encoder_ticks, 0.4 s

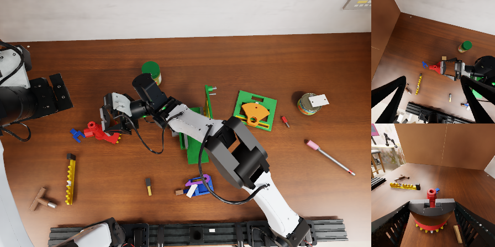R joints 45 141 104 12 -52 -23, 349 279 115, -15 95 -27, 99 17 3, 78. L joints 14 82 108 -83 -1 -2, 301 334 351, 52 16 -84, 29 -96 0, 97. Camera 67 31 785, 36 0 -93, -2 -100 -1
2558,3656,3226,2182,1456,1782,78,2212,2987,3277,1106,2036,2030,97

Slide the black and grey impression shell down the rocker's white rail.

2557,3693,3210,2217,1455,1783,77,2212,2987,3277,1106,2036,2030,97
